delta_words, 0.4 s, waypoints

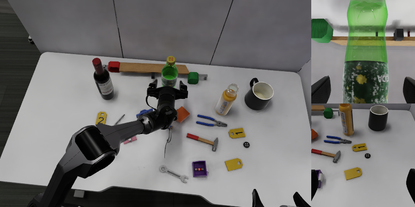R 317 692 81, 7 48 87, 100 -1 -8, 99. L 48 805 499, 9 50 86, -99 2 10, 85. Camera 938, 0 89 46, 100 0 0

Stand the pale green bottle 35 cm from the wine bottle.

R right 0 L right 4 down 15 away 30 tipaway 1 tipleft 1 open 1
